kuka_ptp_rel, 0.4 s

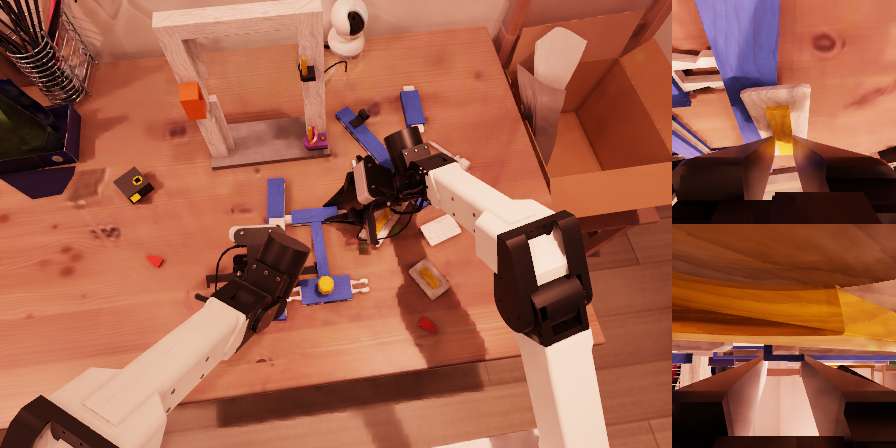R joints 12 145 109 -31 -55 -63, 496 -53 21, 5 85 -52, -100 5 0, 27. L joints -37 115 72 -17 -26 -27, 415 82 37, 61 9 -78, 2 99 13, 16. Camera 152 -4 752, 40 -7 -91, -16 -99 0

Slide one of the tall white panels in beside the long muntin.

R: GRIP(0.0)
L: PTP_REL {A1 1.66, A2 -1.75, A3 -3.33, A4 5.63, A5 5.84, A6 3.20}
L: GRIP(0.0)
